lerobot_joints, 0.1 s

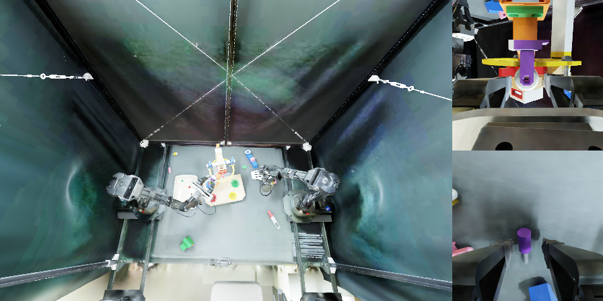R joints -35 2 43 -5 41 -126, 187 -233 21, 10 1 -100, -10 100 0, 29. L joints -13 -1 45 97 62 47, 112 73 202, 77 -59 -24, 61 79 -1, 38. Camera -218 19 1240, 44 -2 -90, 1 -100 2
{"right_j1.pos": -35.3, "right_j2.pos": 1.9, "right_j3.pos": 42.9, "right_j4.pos": -5.2, "right_j5.pos": 40.8, "right_j6.pos": -126.4, "right_grip.pos": 47, "left_j1.pos": -12.9, "left_j2.pos": -1.0, "left_j3.pos": 45.1, "left_j4.pos": 96.8, "left_j5.pos": 62.1, "left_j6.pos": 46.9, "left_grip.pos": 62}

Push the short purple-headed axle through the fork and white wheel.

{"right_j1.pos": -35.0, "right_j2.pos": 3.1, "right_j3.pos": 43.7, "right_j4.pos": -5.1, "right_j5.pos": 39.5, "right_j6.pos": -126.1, "right_grip.pos": 48, "left_j1.pos": -12.9, "left_j2.pos": -1.0, "left_j3.pos": 45.1, "left_j4.pos": 96.8, "left_j5.pos": 62.1, "left_j6.pos": 46.9, "left_grip.pos": 63}
